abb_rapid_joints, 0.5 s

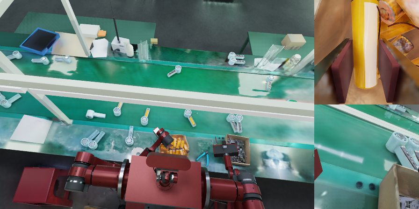R joints 71 -67 -82 -118 15 31 -10, 388 -435 105, 93 -2 -36, 11 -94 33, 92. L joints -84 -128 145 -96 30 113 5, 336 4 44, 10 -11 -99, -73 -68 0, 21. Camera -80 43 1406, 47 3 -88, 10 -99 2
T_ROB_R: MoveAbsJ [70.9,-66.6,-82.5,-117.9,14.7,31.2,-9.6], vmax, fine, tool0;
T_ROB_R: g_MoveTo 91.9;
T_ROB_L: MoveAbsJ [-84.5,-128.0,144.7,-96.3,29.9,113.5,4.5], vmax, fine, tool0;
T_ROB_L: g_MoveTo 21.4;

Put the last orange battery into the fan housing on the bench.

T_ROB_L: MoveAbsJ [-85.5,-129.5,145.5,-97.5,30.5,116.7,4.9], vmax, fine, tool0;
T_ROB_L: g_MoveTo 10.2;
